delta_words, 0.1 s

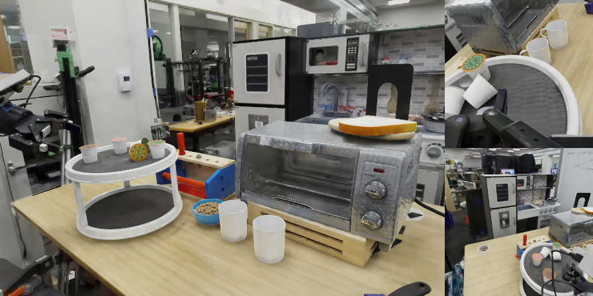R -377 162 702, 93 37 -4, -15 28 -95, 89. Camera 433, -2 28 96, 100 5 0

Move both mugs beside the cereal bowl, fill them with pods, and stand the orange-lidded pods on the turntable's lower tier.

R left 41 down 21 away 67 tipnear 9 ccw 15 tipright 7 close 1
